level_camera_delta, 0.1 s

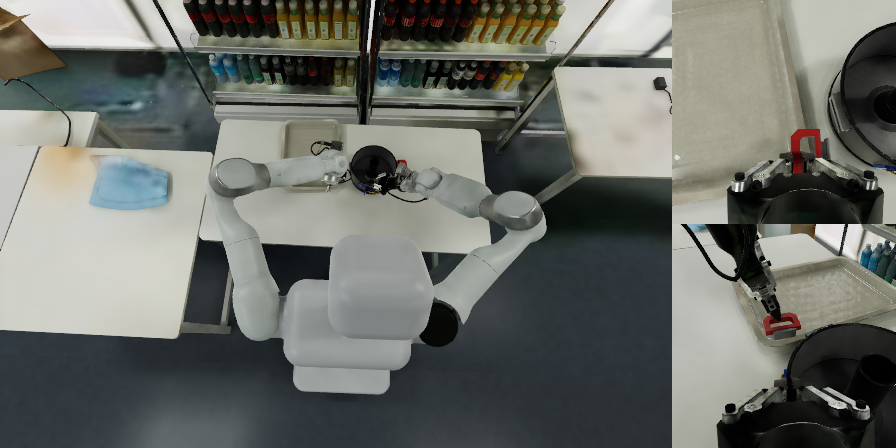R 104 1224 589, -71 64 29, 37 0 93, 6. L -15 1227 624, 4 94 33, 99 2 -16, 11. Camera 1303, -1 95 32, 100 1 0

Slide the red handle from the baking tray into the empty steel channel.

R500500500500500500494 L514500493500490498489
